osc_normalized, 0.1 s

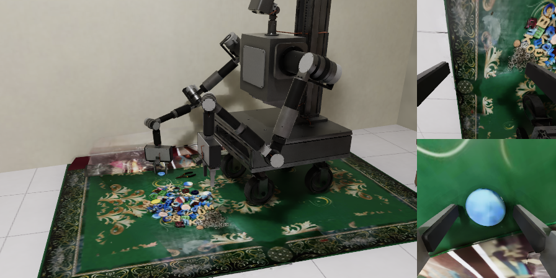R 490 -341 20, -7 -7 -99, 86 -50 -3, 59. L 465 407 317, 0 -2 -100, -4 -100 2, 82. Camera 904 1614 945, -32 -88 -34, -94 34 0

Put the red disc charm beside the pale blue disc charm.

[0.000, 0.000, 0.000, 0.000, 0.000, 0.000, -0.43, 0.000, 0.000, 0.000, 0.000, 0.000, 0.000, -1.00]
